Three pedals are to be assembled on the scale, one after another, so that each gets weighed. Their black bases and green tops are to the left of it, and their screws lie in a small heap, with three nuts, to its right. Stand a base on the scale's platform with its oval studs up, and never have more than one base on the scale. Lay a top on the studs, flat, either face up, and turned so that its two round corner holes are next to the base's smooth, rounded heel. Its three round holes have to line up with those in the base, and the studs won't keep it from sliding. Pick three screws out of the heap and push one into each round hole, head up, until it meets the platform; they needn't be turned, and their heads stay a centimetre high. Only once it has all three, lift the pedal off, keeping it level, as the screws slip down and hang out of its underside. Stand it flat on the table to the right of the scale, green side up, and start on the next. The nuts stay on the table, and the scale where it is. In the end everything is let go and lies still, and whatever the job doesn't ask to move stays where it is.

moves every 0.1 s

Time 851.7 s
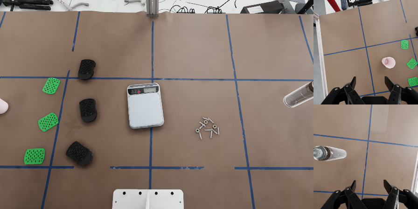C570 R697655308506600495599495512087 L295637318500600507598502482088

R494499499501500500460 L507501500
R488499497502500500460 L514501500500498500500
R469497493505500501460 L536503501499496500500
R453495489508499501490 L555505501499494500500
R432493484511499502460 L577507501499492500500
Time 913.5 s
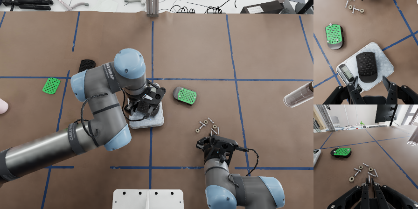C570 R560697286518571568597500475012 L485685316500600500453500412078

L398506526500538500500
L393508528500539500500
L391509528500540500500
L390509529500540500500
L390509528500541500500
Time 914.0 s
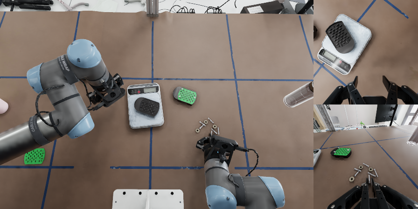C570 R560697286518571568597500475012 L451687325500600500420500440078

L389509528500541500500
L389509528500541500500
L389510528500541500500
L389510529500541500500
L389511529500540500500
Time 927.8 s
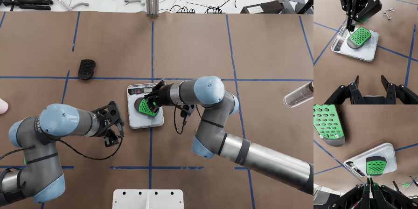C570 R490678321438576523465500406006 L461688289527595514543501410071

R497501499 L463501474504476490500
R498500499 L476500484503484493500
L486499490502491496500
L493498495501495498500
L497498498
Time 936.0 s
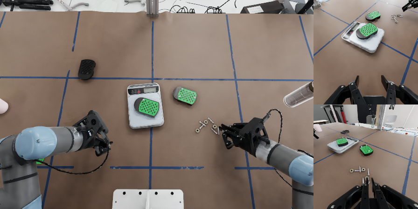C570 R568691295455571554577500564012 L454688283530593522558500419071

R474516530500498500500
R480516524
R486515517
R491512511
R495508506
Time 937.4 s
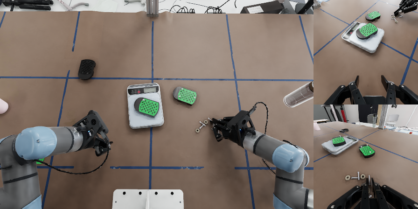C570 R562697302454571553576500565012 L454688283530593522558500419071

hold
hold
R500500500500500500487
R500500500500500500487
R500499500500500500487
R500498500
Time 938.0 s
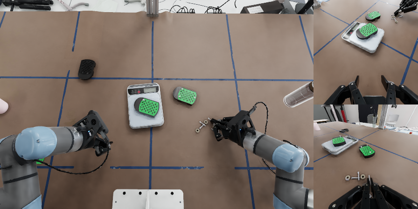C570 R562697302454571553576500565006 L454688283530593522558500419071

R497492500499503499493
R495487500498505498493
R485480502493518495493
R475474503488529492493
R462473504480543490493
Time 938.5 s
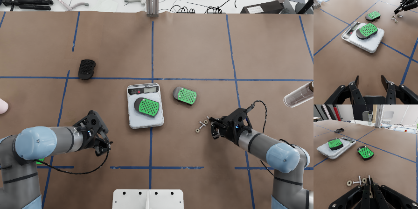C570 R558693303463575554583501555006 L454688283530593522558500419071

R465476503482539492493
R458475503477550491493
R451475504472558494493
R442474505467568496493
R434473505463575502493
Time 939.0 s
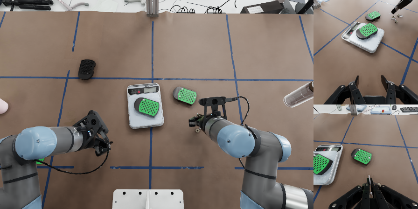C570 R544687305496591542600502505006 L454688283530593522558500419071

R430472505462580506493
R427474505463581513493
R425475505465582518493
R422477506470582524493
R421479507474582528493
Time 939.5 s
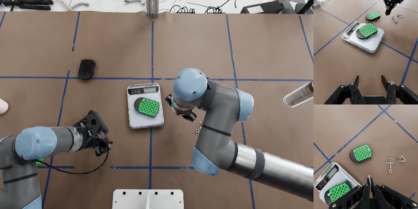C570 R522680306500600504569503427006 L454688283530593522558500419071

R419482509479580535493
R419485510483578540493
R421489511489572545493
R423492511494567550493
R434498509498556548493
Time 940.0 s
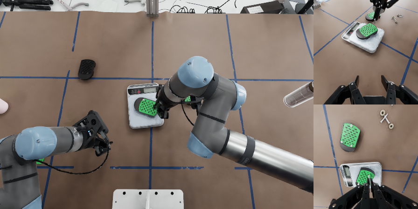C570 R499677310463593505499504400006 L454688283530593522558500419071

R444503506502545544493
R461505503502531533493
R477507500502519522493
R488506499501510512493
R495505499500505506493
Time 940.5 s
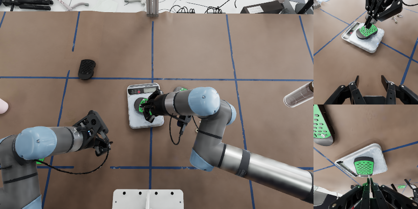C570 R487678311439576522466501406006 L454688283530593522558500419071

R498504499500502502493
R499503499
R500502499
R500502498
R500501498
hold
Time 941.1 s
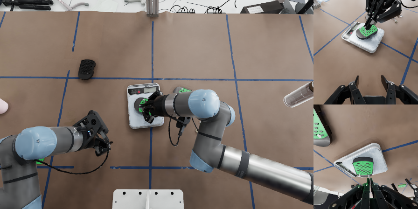C570 R487678311439576523465500406006 L454688283530593522558500419071

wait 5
R499500501
R499501501
R498503501
R498504500
R497504500
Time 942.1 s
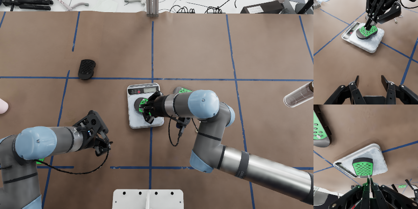C570 R487679311439576523465500406006 L454688283530593522558500419071

R497504500
R497503500
R498502500
R498501500
R499501500
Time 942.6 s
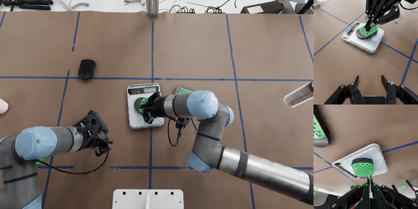C570 R486680311439576523465500406006 L454688283530593522558500419071

R499502500
R499503500
R500504500
R500505500
R500504500
R500504500
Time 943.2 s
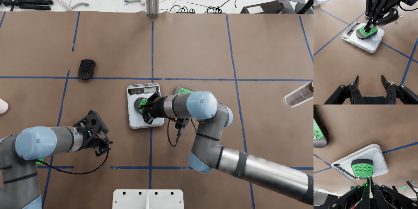C570 R486681311439576523465500406006 L454688283530593522558500419071

R500502500
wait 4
R500501500
R500502500
R500503500
R500503500
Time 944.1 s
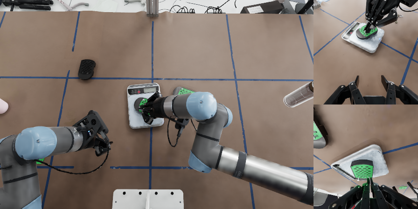C570 R486682311439576523465500406006 L454688283530593522558500419071

R500503500
R500502500
R500502500500500500514
R500501500500500500508
R502496499500500500508
